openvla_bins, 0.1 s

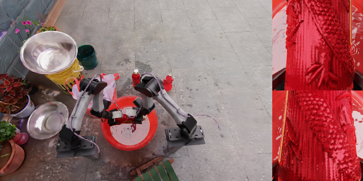R -21 218 1115, -50 50 71, -9 -85 53, 80. L -135 226 1115, 62 38 69, 7 85 -53, 74. Camera 1248, -2 -53 -85

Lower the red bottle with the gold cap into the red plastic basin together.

129 134 137 128 128 128 111 130 134 138 128 128 128 183
